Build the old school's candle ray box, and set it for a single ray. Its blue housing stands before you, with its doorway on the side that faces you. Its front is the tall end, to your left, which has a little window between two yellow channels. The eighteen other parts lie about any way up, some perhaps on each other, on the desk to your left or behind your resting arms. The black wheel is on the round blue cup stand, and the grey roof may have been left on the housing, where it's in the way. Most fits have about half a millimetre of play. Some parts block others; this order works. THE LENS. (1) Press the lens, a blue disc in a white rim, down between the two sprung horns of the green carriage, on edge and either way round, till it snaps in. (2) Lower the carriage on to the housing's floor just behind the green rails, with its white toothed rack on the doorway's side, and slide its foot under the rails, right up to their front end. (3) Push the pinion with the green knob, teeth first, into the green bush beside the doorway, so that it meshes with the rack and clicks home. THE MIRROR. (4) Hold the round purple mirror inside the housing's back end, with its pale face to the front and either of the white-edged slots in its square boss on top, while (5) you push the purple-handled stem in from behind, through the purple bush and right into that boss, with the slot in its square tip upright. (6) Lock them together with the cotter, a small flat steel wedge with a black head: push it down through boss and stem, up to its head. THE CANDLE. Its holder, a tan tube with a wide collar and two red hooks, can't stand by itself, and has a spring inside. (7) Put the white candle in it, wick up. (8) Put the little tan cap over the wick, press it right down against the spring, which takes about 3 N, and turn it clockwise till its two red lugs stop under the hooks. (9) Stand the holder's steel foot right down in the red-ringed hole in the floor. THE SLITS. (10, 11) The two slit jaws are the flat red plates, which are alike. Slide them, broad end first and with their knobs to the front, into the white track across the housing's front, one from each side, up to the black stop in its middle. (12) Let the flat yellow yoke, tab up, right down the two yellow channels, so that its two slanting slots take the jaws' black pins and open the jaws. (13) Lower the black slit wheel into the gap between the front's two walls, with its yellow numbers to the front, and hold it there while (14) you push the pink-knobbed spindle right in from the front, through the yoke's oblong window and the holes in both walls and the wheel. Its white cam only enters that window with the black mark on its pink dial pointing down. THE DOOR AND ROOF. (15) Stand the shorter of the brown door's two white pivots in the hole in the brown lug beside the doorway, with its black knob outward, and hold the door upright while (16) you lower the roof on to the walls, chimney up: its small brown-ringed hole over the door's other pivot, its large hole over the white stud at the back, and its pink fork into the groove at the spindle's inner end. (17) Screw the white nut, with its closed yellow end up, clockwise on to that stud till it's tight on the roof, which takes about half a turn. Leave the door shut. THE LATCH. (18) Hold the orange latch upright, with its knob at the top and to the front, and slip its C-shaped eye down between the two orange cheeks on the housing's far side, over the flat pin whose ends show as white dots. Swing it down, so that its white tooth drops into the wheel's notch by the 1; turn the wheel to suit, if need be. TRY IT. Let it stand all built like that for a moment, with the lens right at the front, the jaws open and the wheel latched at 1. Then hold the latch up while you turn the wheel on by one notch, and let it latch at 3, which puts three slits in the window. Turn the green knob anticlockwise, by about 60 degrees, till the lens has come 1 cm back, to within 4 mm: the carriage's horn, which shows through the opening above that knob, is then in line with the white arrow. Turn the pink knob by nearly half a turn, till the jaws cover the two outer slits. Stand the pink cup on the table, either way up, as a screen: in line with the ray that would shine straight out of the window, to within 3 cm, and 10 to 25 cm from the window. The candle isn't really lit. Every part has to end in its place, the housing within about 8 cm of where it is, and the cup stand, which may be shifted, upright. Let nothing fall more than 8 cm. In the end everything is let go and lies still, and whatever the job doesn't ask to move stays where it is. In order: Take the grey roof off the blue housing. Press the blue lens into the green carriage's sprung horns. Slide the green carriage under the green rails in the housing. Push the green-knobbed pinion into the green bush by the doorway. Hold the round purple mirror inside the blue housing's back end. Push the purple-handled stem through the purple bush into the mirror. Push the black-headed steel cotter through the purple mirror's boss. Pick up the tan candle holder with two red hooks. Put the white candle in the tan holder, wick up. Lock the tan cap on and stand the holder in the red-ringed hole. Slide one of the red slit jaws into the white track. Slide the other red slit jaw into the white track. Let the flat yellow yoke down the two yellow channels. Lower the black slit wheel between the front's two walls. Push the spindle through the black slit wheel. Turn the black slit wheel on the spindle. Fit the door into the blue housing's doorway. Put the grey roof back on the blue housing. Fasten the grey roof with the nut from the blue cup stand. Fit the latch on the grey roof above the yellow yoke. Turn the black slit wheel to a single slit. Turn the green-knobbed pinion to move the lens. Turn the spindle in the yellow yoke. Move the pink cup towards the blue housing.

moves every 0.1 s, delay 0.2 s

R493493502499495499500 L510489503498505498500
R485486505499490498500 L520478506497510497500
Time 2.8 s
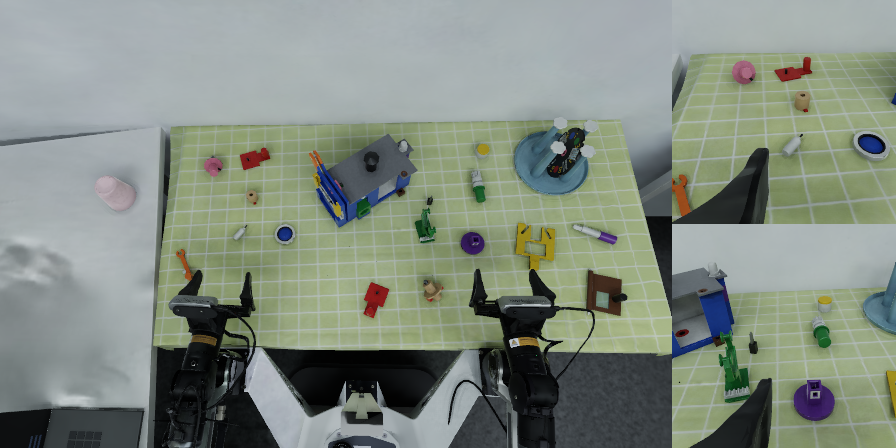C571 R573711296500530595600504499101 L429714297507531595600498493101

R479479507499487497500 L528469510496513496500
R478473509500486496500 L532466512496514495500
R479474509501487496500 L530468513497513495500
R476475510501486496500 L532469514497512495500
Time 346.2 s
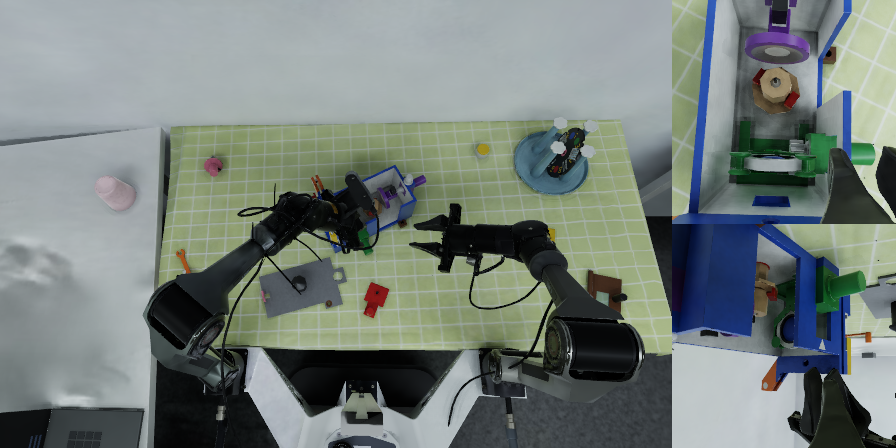C571 R529715316417550522476504403033 L502719326545587520547495412021

L510502508504503500500
L509500508504502500500
L508498507504501499500
L508497507504501499500
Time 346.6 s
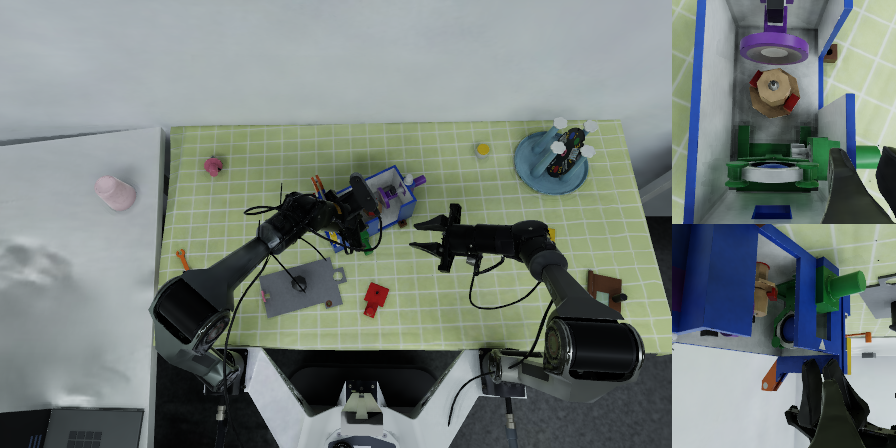C571 R529715316417550522476504403033 L503721326544588519545497411021

L507497507504501498500
L507497506503500498500
L506497505503500498500
L504498503
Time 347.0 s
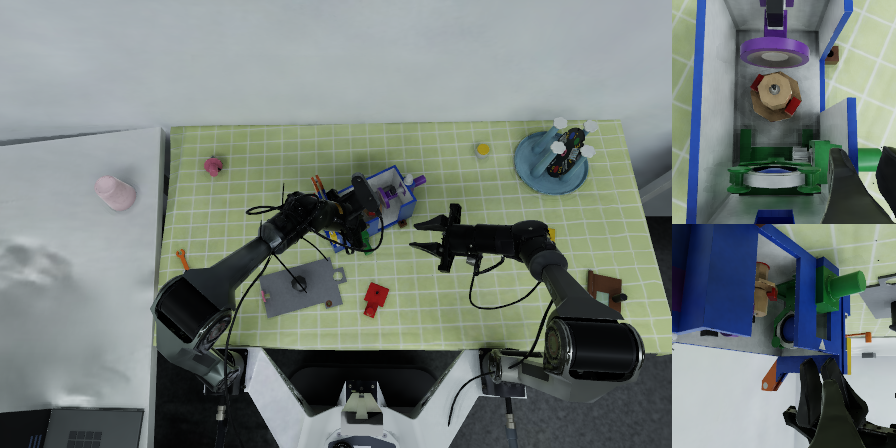C571 R529715316417550522476504403033 L503721327544588520544498410021

L503499502
L501499501
hold
hold
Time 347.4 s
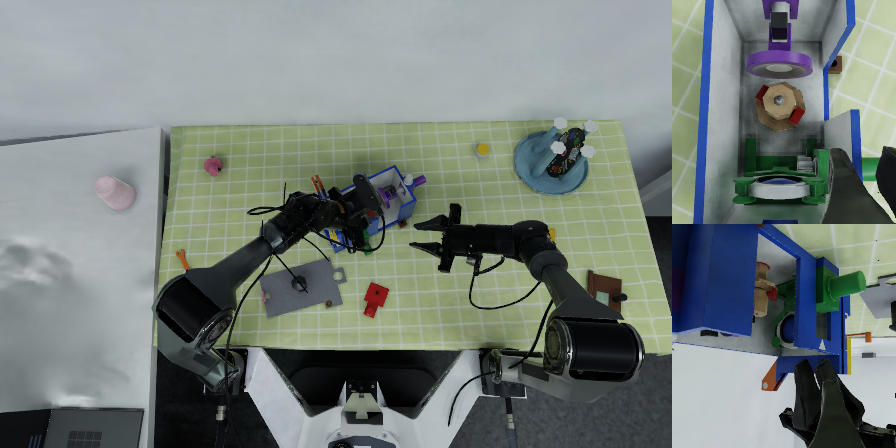C571 R529715316417550522476504403033 L504721328545587522544500410021

hold
L504506501
L507511503
L509514503
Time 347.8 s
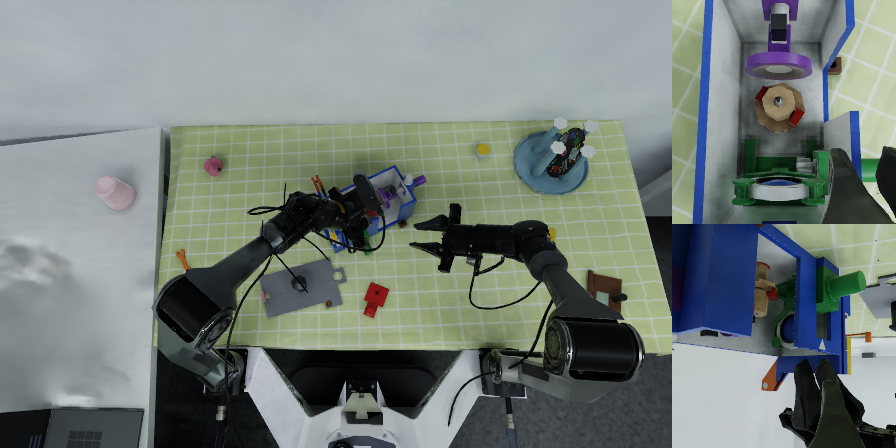C571 R529715316417550522476504403033 L505721328545586522544500410021

L507511503
L506509503
L505507503
L505507502
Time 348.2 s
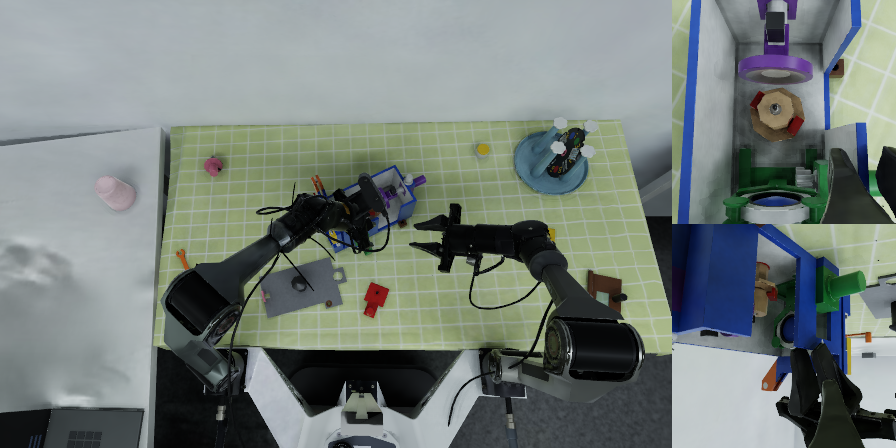C571 R529715316417550522476504403033 L507725329545587522544499410021

L505507502
L504507502
L504507502
L503505502
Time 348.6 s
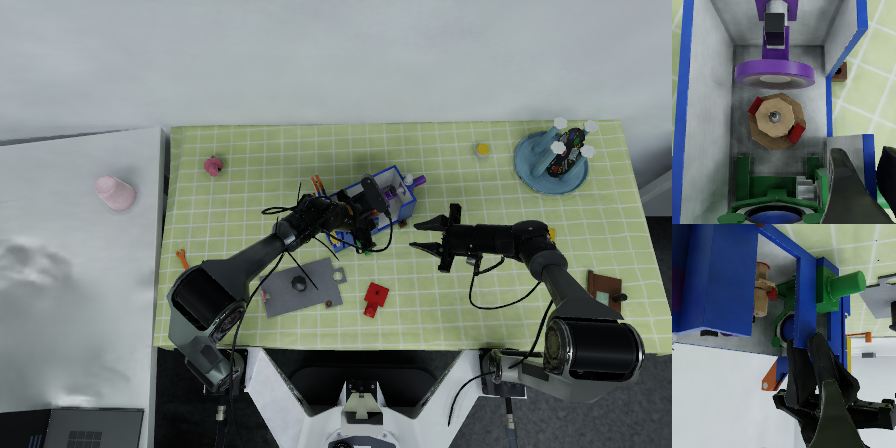C571 R529715316417550522476504403033 L509728329545586522544499410021

L502503501
hold
hold
hold
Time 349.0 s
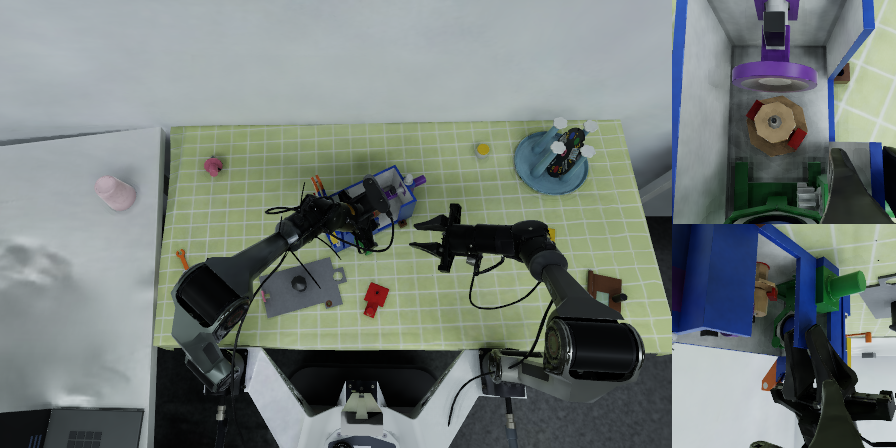C571 R529715316417550522476504403033 L509729330545586522544499410021

L500500500500500500479
L500500500500500500479
L500500500500500500494
L500500500499500500495
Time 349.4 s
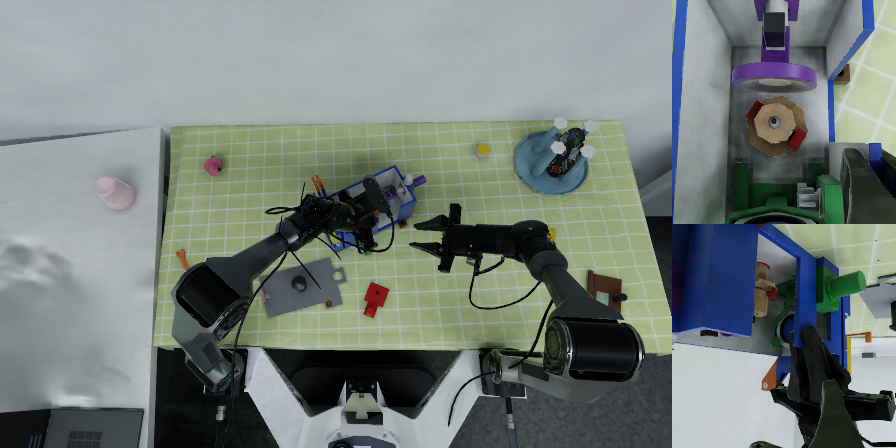C571 R529715316417550522476504403033 L509729330545586522544500410006

L500500500499500500495
L500499500500500500495
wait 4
L497500503499501500495
L495500506499503501495
L494500507500505501495
L493500509500505500495
L492500510500505500495
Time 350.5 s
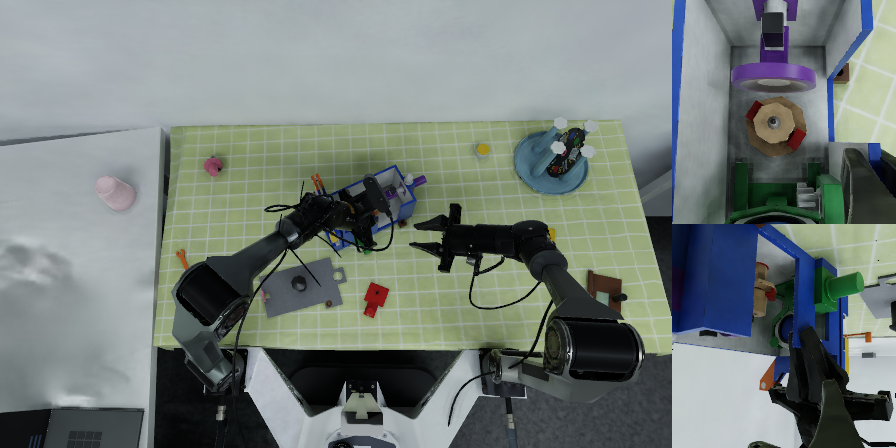C571 R529715316417550522476504403033 L509729330545587520541500409006

L491500512500505500495
L491500513500504499495
L491500513500503499495
L492500512500502499495
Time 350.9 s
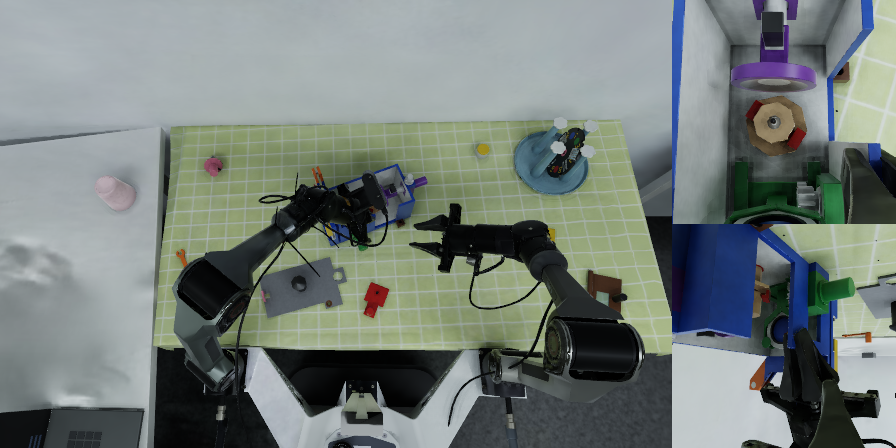C571 R529715316417550522476504403033 L507729332546587516534500406006

L492500512500501500495
L491500513500501500495
L491500514500501499495
L491500512
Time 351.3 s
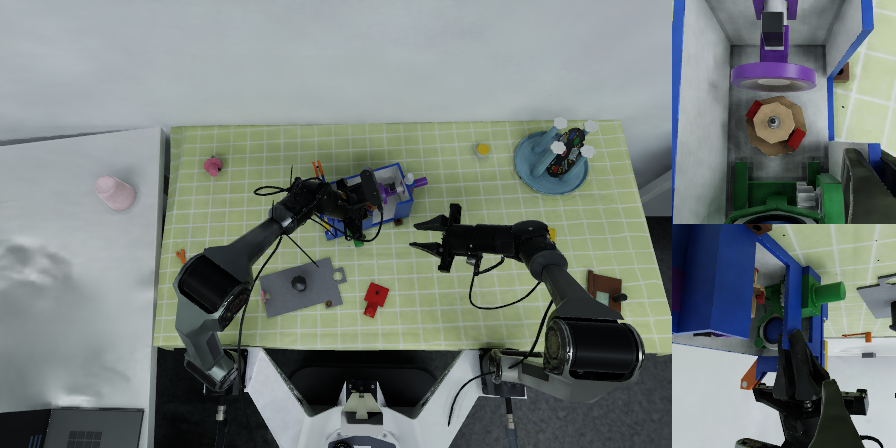C571 R529715316417550522476504403033 L506729334547587513528499404006

L493500510
L494500509500496499495
L495500508500496499495
L495500508500496499495
